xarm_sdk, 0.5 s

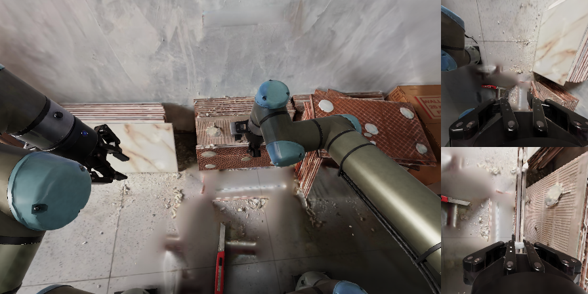R 489 -115 217, 11 0 -99, 99 2 11, 16. L 350 256 401, 0 -31 -95, 100 0 0, 46. Camera 128 49 869, 49 -7 -87, -8 -100 4
right.set_servo_cartesian([489.1, -114.5, 216.9, 173.8, 0.0, 90.9])
right.set_gripper_position(157)
left.set_servo_cartesian([349.7, 256.4, 400.8, 179.9, 18.1, 90.0])
left.set_gripper_position(445)

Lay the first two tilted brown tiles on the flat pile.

right.set_servo_cartesian([427.1, -103.3, 313.5, 177.6, -0.3, 80.1])
right.set_gripper_position(0)
left.set_servo_cartesian([349.7, 256.5, 401.1, 179.9, 18.1, 90.0])
left.set_gripper_position(447)
